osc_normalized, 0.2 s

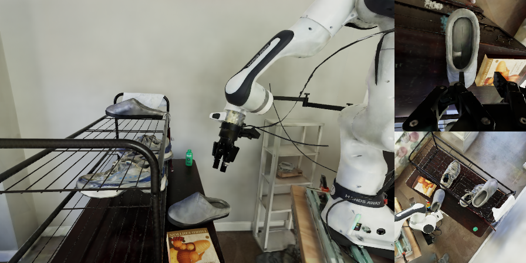R 430 29 187, 11 38 -92, -70 68 20, 49. Camera 288 682 510, 33 -90 -27, -93 -36 5

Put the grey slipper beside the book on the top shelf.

[-0.032, 0.057, -0.128, 0.002, 0.015, 0.012, -0.11]
